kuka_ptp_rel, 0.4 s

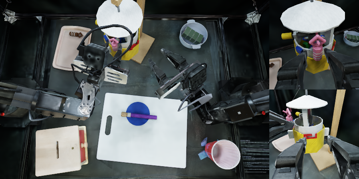R joints 16 -3 42 78 -75 -50, 95 -73 267, 80 60 -1, 60 -80 3, 40. L joints -11 5 20 -102 -79 66, 130 60 260, 92 -29 -26, -30 -95 0, 33. Camera -117 2 721, 24 -2 -97, -1 -100 1

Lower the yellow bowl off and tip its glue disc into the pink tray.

R: PTP_REL {A1 -5.17, A2 8.90, A3 -11.79, A4 -0.64, A5 2.17, A6 -2.60}
R: GRIP(40.4)
L: PTP_REL {A1 -5.57, A2 -1.14, A3 -0.42, A4 -2.39, A5 -5.37, A6 0.43}
L: GRIP(34.2)
